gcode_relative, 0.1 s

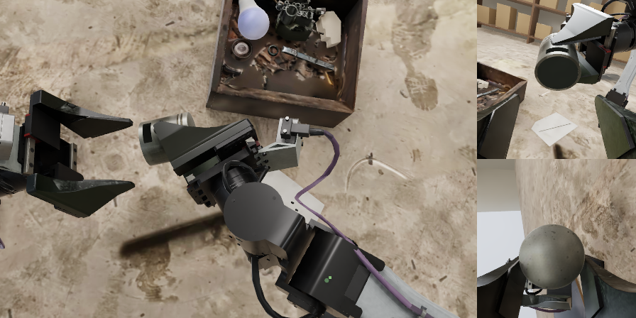R 162 36 308, 68 66 -33, -9 -37 -92, 57. L 130 98 277, 46 -76 46, -89 -39 24, 87. Camera 11 3 866, 27 -9 -96, 30 -94 17

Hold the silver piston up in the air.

T1 G91 G1 X0.0 Y0.0 Z0.3 A0.0 B0.0 C0.0 S15.8
T2 G91 G1 X1.2 Y-3.5 Z0.7 A0.2 B0.1 C-0.1 S87.0
